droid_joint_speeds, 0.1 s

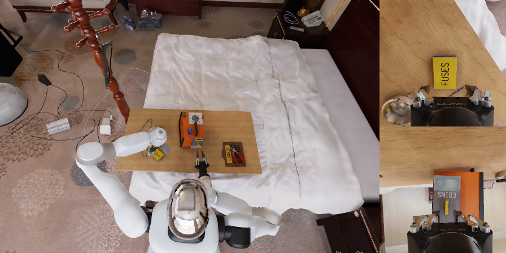R joints -44 49 -37 128 -140 3 -62, 468 -45 232, 97 19 -15, -18 98 9, 29. L joints -55 -45 97 -106 -3 22 72, 471 261 181, 14 23 -96, -82 57 1, 77. Camera -92 1 1411, 54 3 -84, 8 -100 2

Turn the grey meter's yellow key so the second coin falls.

[0.00, 0.00, 0.00, 0.00, 0.00, 0.00, 0.00, 0.70, -0.10, -0.05, 0.12, -0.02, -0.06, -0.02, -0.07, 0.23]
